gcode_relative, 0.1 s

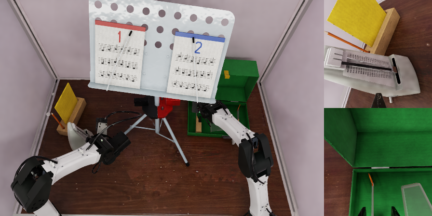R 535 -208 108, 66 -5 -75, -7 -100 0, 29. L 322 292 146, 62 61 -49, 21 -74 -64, 0. Camera -123 -12 1113, 53 0 -85, 1 -100 1

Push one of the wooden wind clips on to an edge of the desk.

T1 G91 G1 X-1.1 Y1.1 Z-4.0 A0.1 B0.4 C-0.1 S27.6
